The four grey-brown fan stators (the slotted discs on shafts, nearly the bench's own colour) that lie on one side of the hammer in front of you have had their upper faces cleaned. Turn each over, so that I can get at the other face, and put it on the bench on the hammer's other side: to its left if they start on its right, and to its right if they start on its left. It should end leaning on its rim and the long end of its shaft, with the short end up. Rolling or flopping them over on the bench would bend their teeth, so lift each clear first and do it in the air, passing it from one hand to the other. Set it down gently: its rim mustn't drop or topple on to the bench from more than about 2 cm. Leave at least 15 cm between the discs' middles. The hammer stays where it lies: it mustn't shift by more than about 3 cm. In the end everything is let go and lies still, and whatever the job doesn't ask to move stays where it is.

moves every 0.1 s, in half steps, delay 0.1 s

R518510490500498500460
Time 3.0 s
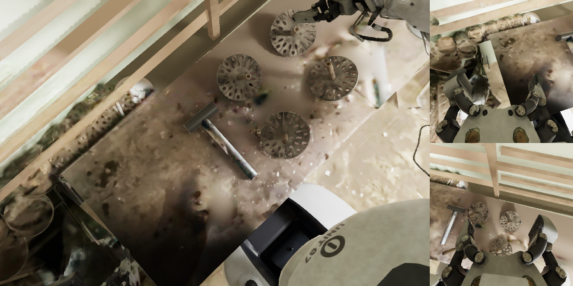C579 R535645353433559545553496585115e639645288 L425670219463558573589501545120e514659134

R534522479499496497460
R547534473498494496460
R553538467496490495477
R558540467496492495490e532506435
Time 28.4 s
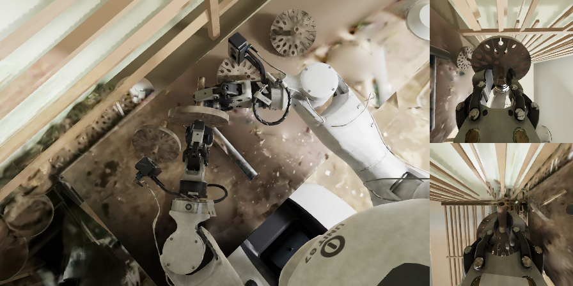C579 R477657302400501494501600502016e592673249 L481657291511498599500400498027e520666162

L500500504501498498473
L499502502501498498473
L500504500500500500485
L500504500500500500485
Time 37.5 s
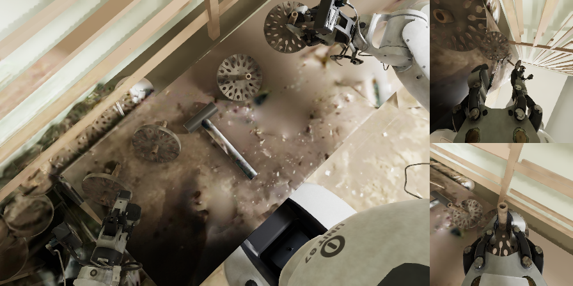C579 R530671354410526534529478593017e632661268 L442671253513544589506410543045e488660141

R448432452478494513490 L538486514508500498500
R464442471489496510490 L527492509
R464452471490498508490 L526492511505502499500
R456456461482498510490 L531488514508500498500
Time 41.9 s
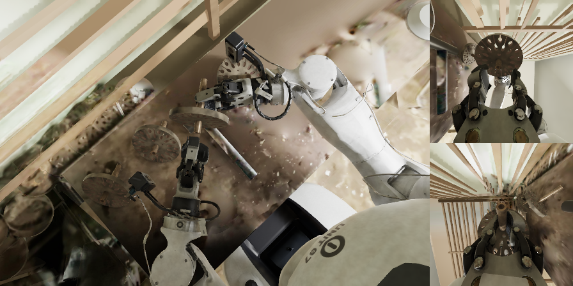C579 R477658302401502486502600501017e592673252 L479658282514500599500400500045e518666155

R499488497
R498494499
hold
hold
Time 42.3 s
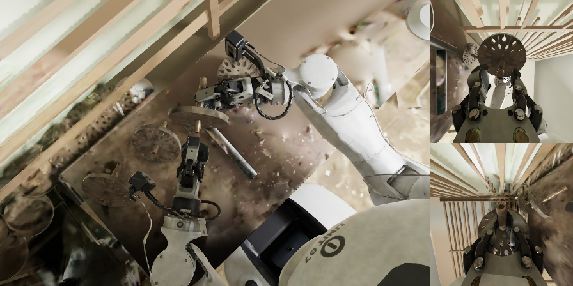C579 R477657302401501486501600501017e591673252 L479658282514500599500400500045e518666156

hold
L502498515503500499490
L507498527503500499490
L507500530503500499494
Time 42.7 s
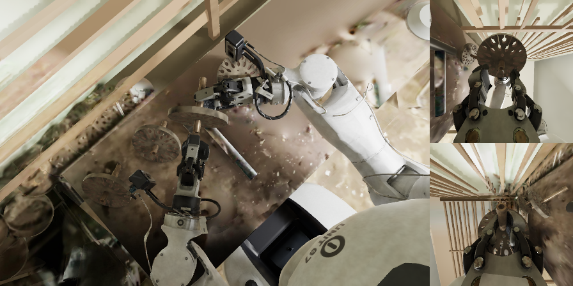C579 R477657301401501486501600501017e591673252 L480658285514499599500400499037e518666157

L504500524
L503500518
L502500513
L501500510503500499490
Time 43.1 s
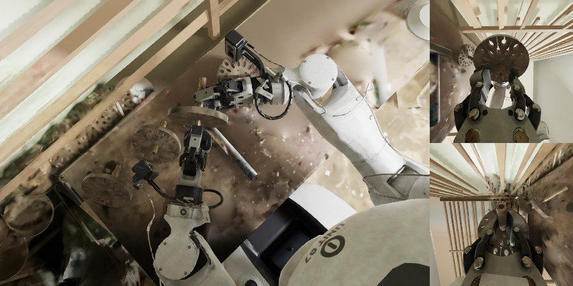C579 R477657301401501486501600501017e591673252 L481657288514498599500400498036e517667160

L500502512503500499490
L502502513500500500494
L502500513
L500500512
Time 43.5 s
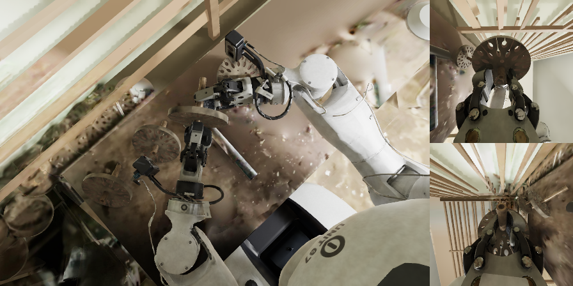C579 R477657301401501486501600501017e591673252 L481657291514497599500400497027e517667162

L500500507500500500473
L501500503500500500473
L500502500500500500485
L500502500500500500485
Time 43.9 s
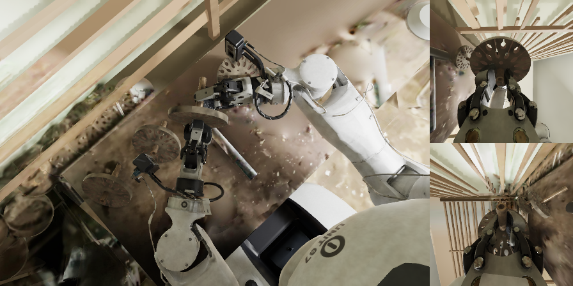C579 R477657302401501486501600501017e591673252 L481657291514497599500400497016e517667163

L500502500500500500485
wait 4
R503498499500500500527
R503498499500500500527
R503502499500500500521
R502510501 L500494500
R518510504499500497524 L486494492
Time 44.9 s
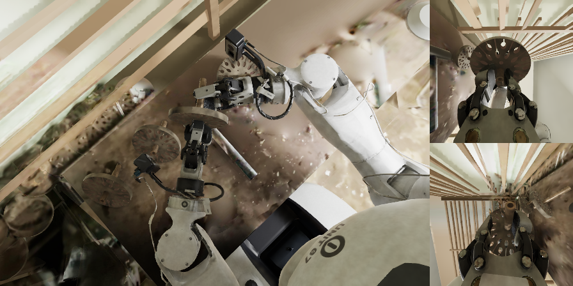C579 R478655301401499485499600501048e592673252 L481659291515498599500400498016e516667162

R534512506499500497524 L473496483
R544522515502504497514 L467502470
R551530517501504494500 L471502463
R551534517510504492500 L482506456499500502490
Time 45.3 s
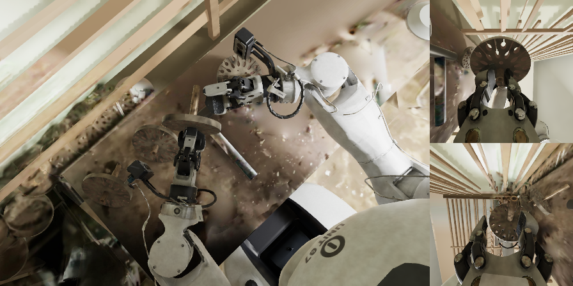C579 R485655302401498485498600502066e596673251 L476661286515499599499400499016e515667159

R550534519517506492500 L488508455
R550538519526510488500 L494508456496502502490
R550540519532512487500 L498512457493502503490
R550542519534512486500 L498512457492502502490
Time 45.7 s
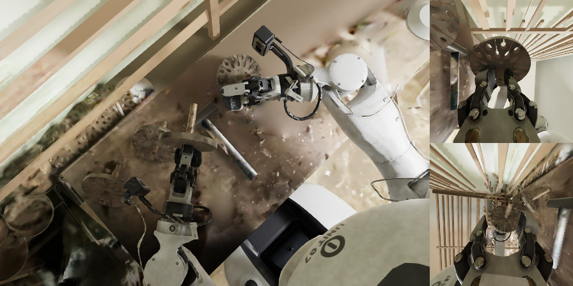C579 R494659304401504490502598521066e604672249 L475665277515504599501400504016e515665153

R549544520537512485500 L502514459489504503490
R547544519537512485500 L503514460488506504490
R546544521536512487500 L503516460485506505490
R546546521536512487500 L503520460482506506490
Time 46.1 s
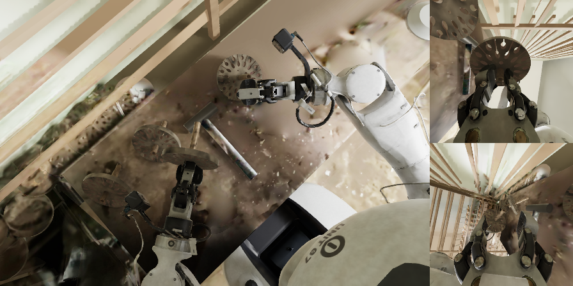C579 R502664307401512500510588547066e613670246 L476671269519515597503401515016e514664146

R546548521534512486500 L505520461482506506490
R544548520534512486500 L507520465484506507490
R541548521536512487500 L506522466484506507490
R537548520536512487500 L506522471482506506490
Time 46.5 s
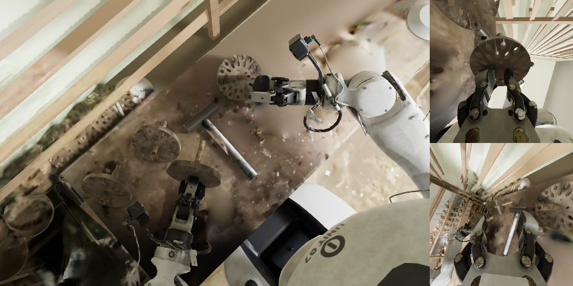C579 R509670310402516511520571568066e620668242 L477678261522530593507404529016e512661140

R535546519536512487500 L504522474482506506490
R531542519536512487500 L505518480484506504490
R527540517536512487500 L506518483484506504490
R524536515535512489500 L507514488488506504490
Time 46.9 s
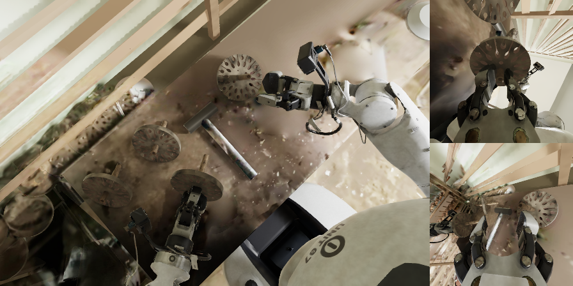C579 R514676314405518524530547583066e623666236 L478685256525544587511410542016e509660136

R520536513533512488500 L505512491488506504490
R515536509533510488500 L503510495491506504490
R514532508535510489500 L500506496493504503490
R513532510535510489500 L500508496496502502490
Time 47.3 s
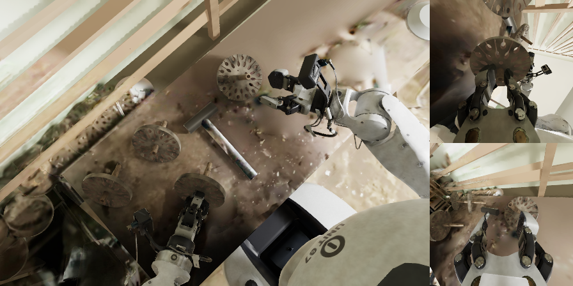C579 R517680317408516536539521590066e623664232 L479689253527551582514414549016e506659135

R511532509535510489500 L502512497496502502490
R508532510536510487500 L502514497
R506532509536510487500 L501514498
R505526503519506493500 L500506500
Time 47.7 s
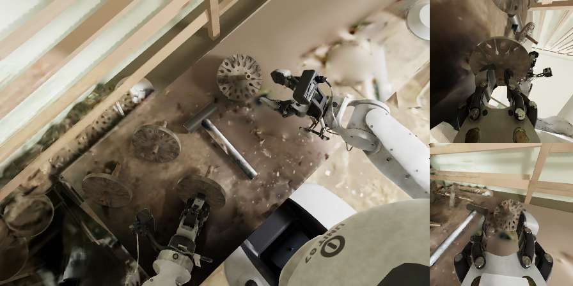C579 R517683319412510546546494589066e623664230 L479692252527553580515415551016e505659134

R503524502513504494500 L500504500
R505520508519506493500 L500506500
R501522505520504491500 L500508500
R499520506513502494500 L502506501
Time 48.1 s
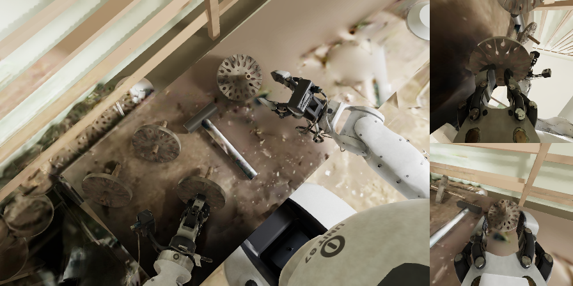C579 R517685320414507550548483586066e623664230 L479695252527554580516416551016e506659134

R499520506508502495500 L501504503e510504506
R498518508508502495500 L501506503e510504506
R500516504506502494500 L499502502
R503512502
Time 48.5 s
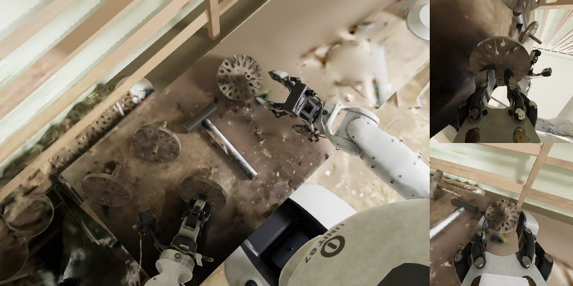C579 R516687321414506551549478584066e622665231 L480696252527553580516415550016e507659135

R504512500
R504510500
R504510500
R506510501
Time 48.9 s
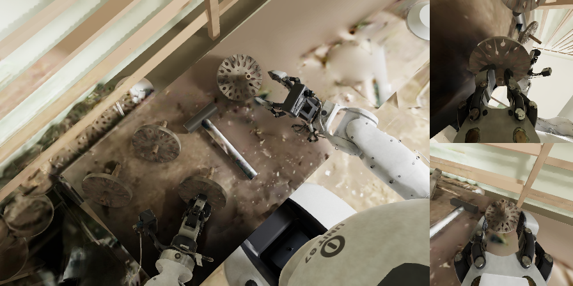C579 R516687321414506551549478584066e622665231 L480696252527553580516415550016e507659135

R504508500
R503506499
R502504501
hold
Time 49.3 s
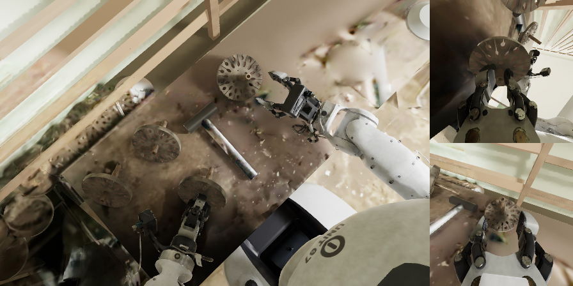C579 R516688321415507551549477584066e622665232 L480696252527553581516415550016e507659135

hold
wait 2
R484506511499500502495 L500502500
R469512521499500502495 L500504500
R453514530501498503487 L500504500500500500521
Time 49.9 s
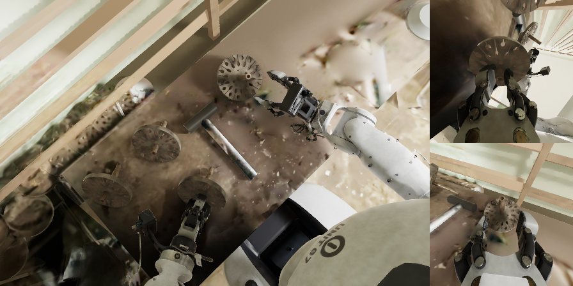C579 R514689323415507551549477584062e619666234 L480696252527552581516415550016e507659135

R445516537501498503489 L500504500500500500521
R447514533499500502476 L499504497497500501526
R453510527499500502482 L500504496497500501513
R473504514499500502460 L498492485497502501506
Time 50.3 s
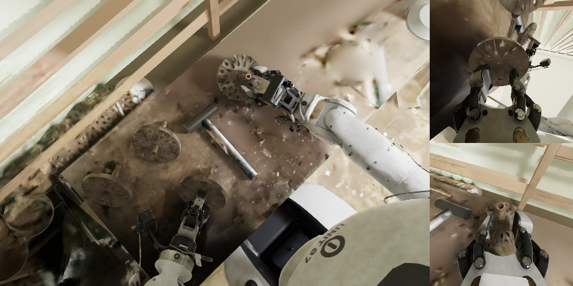C579 R504693330414506551549478585036e612670241 L479695252526552581516415550044e507659134

R490500505500500500464 L494480475
R496500500500500500478 L489472472
R498500499500500500486 L491468473
R497482498500500500486 L490466478500498500500
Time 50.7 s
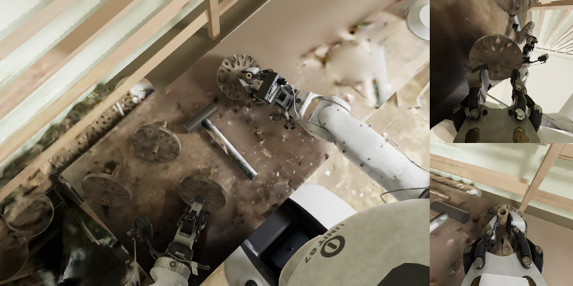C579 R503693331414506551549478584016e611671242 L478689248527552581516415550044e507658132

R497464498500500500485 L492464483503498499500
R496442495495498504490 L494462491503500499500
R491422495493496507490 L492460498503500499500
R488412497484494511490 L493458507507498500500
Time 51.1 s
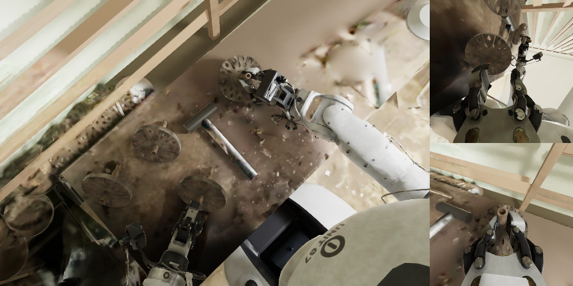C579 R502688329414511549547482586016e611670241 L476681246527550582514413547044e507657131

R485414493473492514490 L493460515510498499500
R483414490468492513490 L496462521511498497500
R481412489468490513490 L496464526511498497500
R477416484470490515490 L500468531512496496500
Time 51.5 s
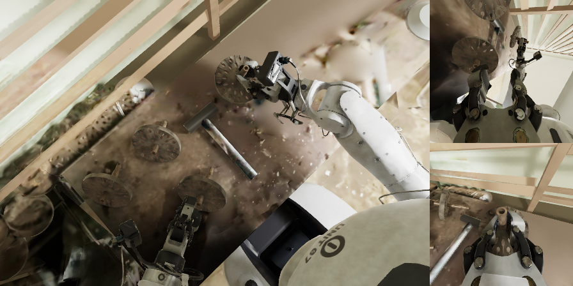C579 R500678326410520540542507591016e607671240 L475672250526542587513409540044e507659133

R474420482470490515490 L502470534515496495500
R471424475467490515490 L504472535516498496500
R469426474467492515490 L503476537515498495500
R467434470467490515490 L504480540515498495500
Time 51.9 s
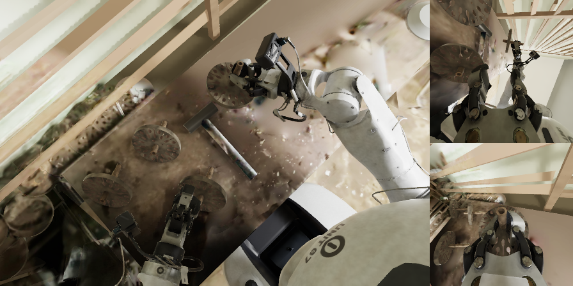C579 R495669320407524528535534587016e600672242 L476666258525531592509405530044e509661139

R465440469467490515490 L504480543515498495500
R468448471467490512490 L505484541515498495500
R470450472466490514490e471502517 L505484538515498495500
R472456476467490515490 L505490534515498495500
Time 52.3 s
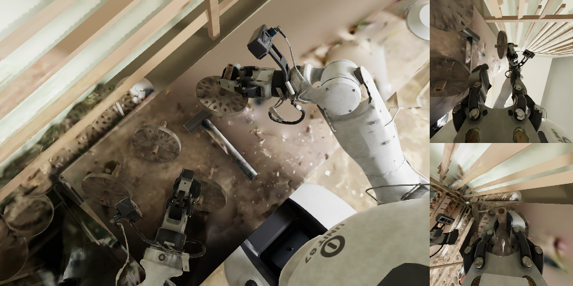C579 R490663314404525514527559576016e594672244 L476661266524519595506402519044e511664145

R474466477467488512490 L506492532515498495500e523508531
R478470479465490511490 L507496527513498494500e523506528
R480468483466492514490 L507496527512498496500
R482470484464490513490 L504498524511498497500
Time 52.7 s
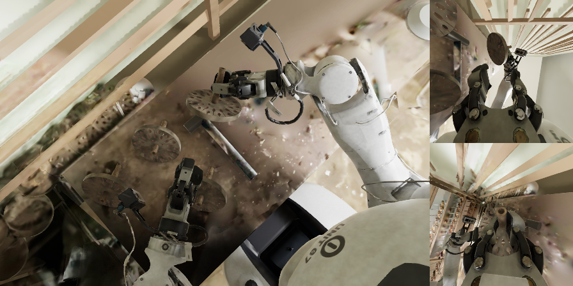C579 R485661309402522501518578560016e589672246 L477659272522508597503400508044e514665150

R482474487465490511490 L505498522509498496500
R483474490465490511490e493500526 L506500520507498497500
R482476487464490513490e501502529 L506500520507500497500
R483480485465490511490 L506502520
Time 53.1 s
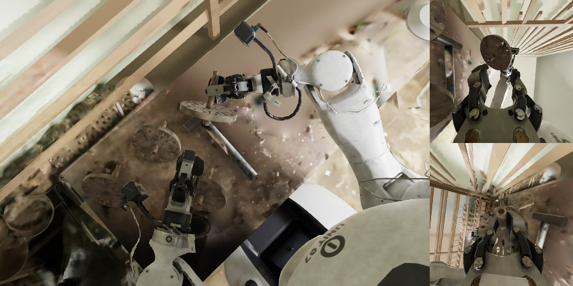C579 R483659306402515489510593536016e585672249 L477658276521501598501400501044e516666153

R484480483465488511490 L505502522501500498500
R489478491480494509490 L505502515
R491478495483496508490e507500519 L504502512
R491478492478494510490e511502521 L504504512
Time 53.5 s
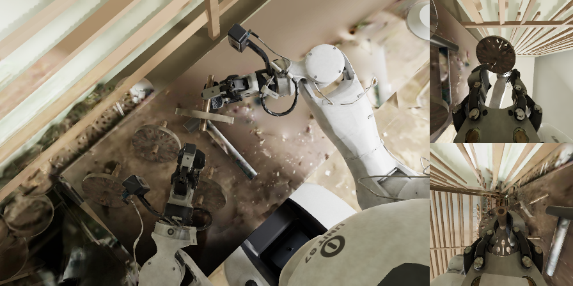C579 R481659304402508482505598517016e584672251 L478657279521500598500400500044e516666156

R489484487479492508490 L506504513
R488482488484494507490 L504504512
R490478489489494507490 L504504512
R490478489490496508490e504500512 L504504512
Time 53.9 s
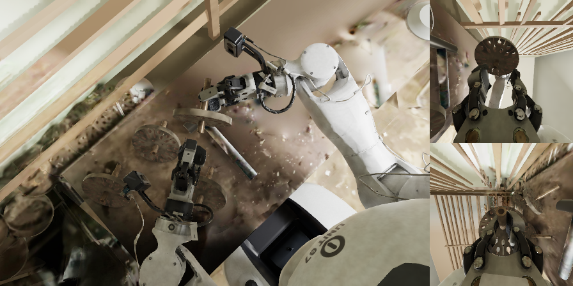C579 R479659302403505477504600505016e585672253 L478657281521500598500400500044e515666157

R491480492493498507490e511502513 L505506510
R495484492497498505490 L503506507
R499484495 L502504504
R499482497 L503504502
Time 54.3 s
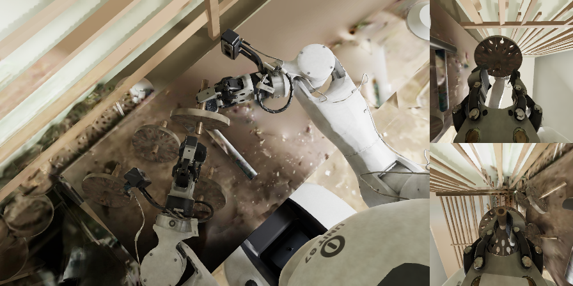C579 R478659301403503476502600501016e586672254 L478657282521500598500400500044e515667158

R499482497 L503504502
R499480497 L503504502
R498484499 L502504501
R498488499
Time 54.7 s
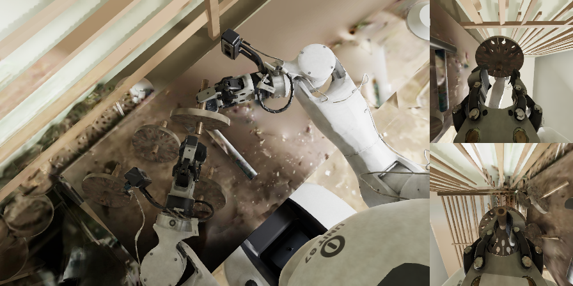C579 R478657301403501476501600501016e586672254 L478657282521500598500400500044e515667158

R498494499
R498496499
hold
hold
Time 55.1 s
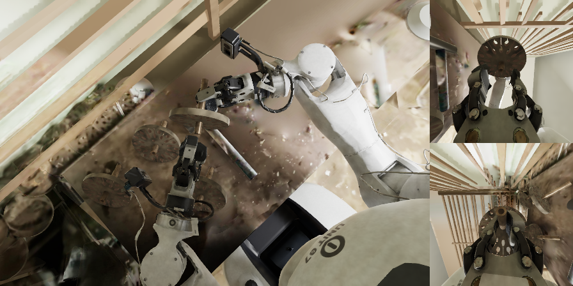C579 R478657301403501476500600501016e586672254 L478658282521500598500400500044e516667159

hold
L506500513503496499491
L511500523505494499491
L516498524507494497494
L510502518504494498500
L509502515503496499500
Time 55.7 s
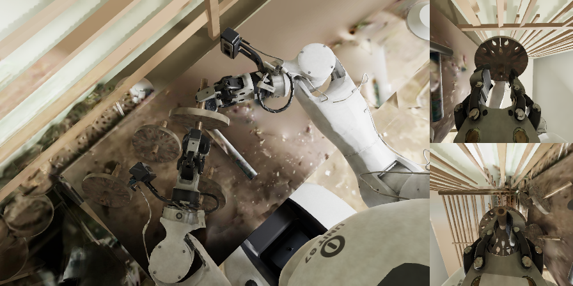C579 R478656301403500476500600501016e586672254 L480657287517497599500400497036e518667161

L506500509
L505500508501498498490
L501500510501498498490
L503500511501500498494
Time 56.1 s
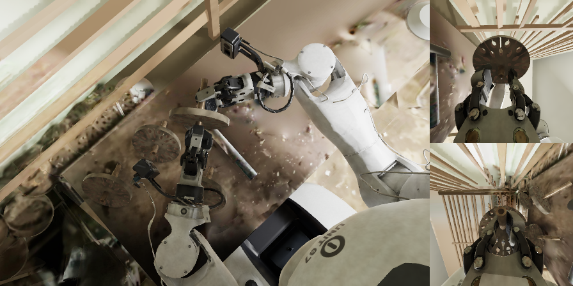C579 R478656301403500476500600501016e586672254 L481658289515496599499400496027e519666162

L502498513
L501498510
L500498504502500501473e490502496
L499498502500500500473e491502495
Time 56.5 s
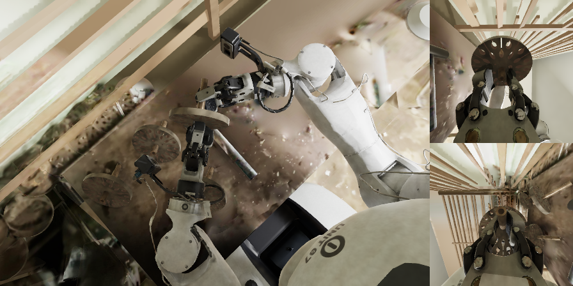C579 R478657301403501476500600501016e586672254 L481657291515495599499400495015e519667163

L500504500497500501485
L500504500500500500485
L500504500500500500485
L500504500
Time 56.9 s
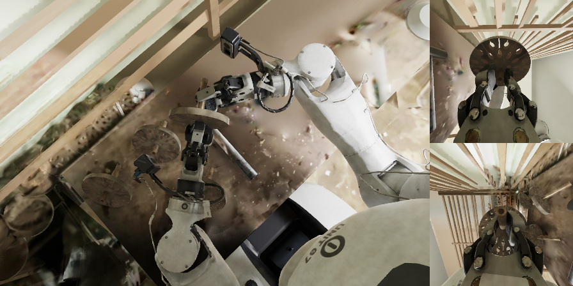C579 R478657301403500476500600501016e586672254 L481657291516495599500400495015e518667163

L500504500
L500504500
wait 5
R503500499500498500528
R503500499500498500528
R502502501501500498521
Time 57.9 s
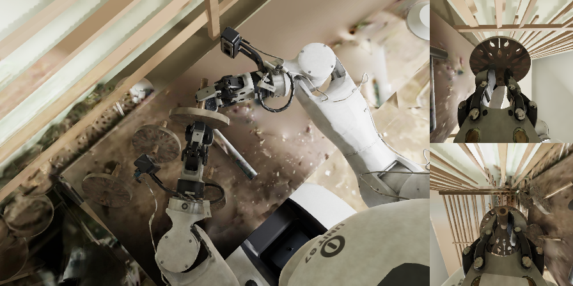C579 R478655301403499475499600501041e586672254 L482659291516496599499400496015e518667163

R503508502 L500492500
R510508504501502498524e520502510 L482488484
R516510505499500497524e526502511 L464488471
R518518509500502496514 L451490454
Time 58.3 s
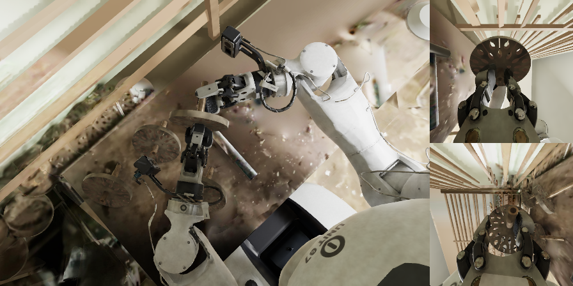C579 R479654300403498475497600502065e587672255 L479659288516497599499400497015e517667161

R517520510 L454486444
R517520510 L458488439502498501490
R513520510 L472488462
R513520510e522500511 L476490459498500503490
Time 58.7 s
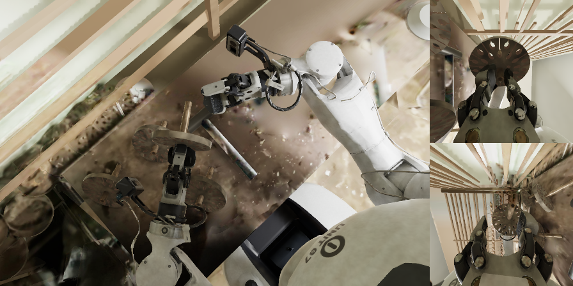C579 R482654301403498475498600502066e590673256 L470660277515498599499400499015e515666155

R514518511e525500513 L474492447496502502490
R516522508501500494500 L462496435495498504490
R512520507500500493500 L475494457
R513518510499502495500 L479496457493500503490
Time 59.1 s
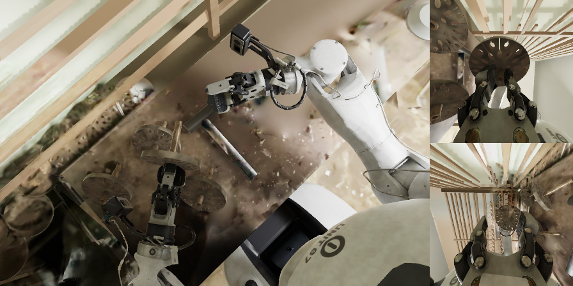C579 R484654301403499474498600502066e593673257 L465661267515503599500400503015e513665148

R516518512 L477500446489500503490
R517520510 L468502434485498505490
R513518510 L478498456492500502490
R513518510e523500509 L481500458491500504490
